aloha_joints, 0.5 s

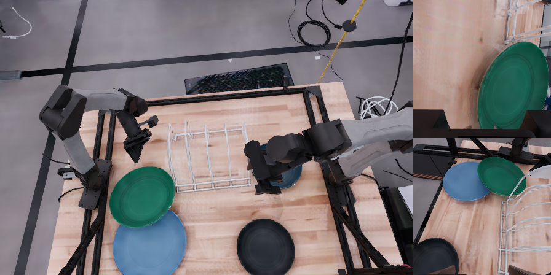R joints 1 74 79 -47 -1 0, -71 -134 258, -16 72 -67, 98 21 -1, 74. L joints 67 106 55 -68 41 51, 87 301 61, -66 -34 -67, -67 -12 73, 33. Camera -298 -56 1028, 43 7 -90, 0 -100 -8
[1.162, 1.842, 0.961, -1.185, 0.712, 0.895, 0.44, 0.018, 1.289, 1.372, -0.825, -0.014, 0.000, 1.00]

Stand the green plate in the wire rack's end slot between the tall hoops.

[1.197, 2.032, 1.008, -1.241, 0.668, 0.933, 0.43, 0.018, 1.289, 1.372, -0.825, -0.014, 0.000, 1.00]
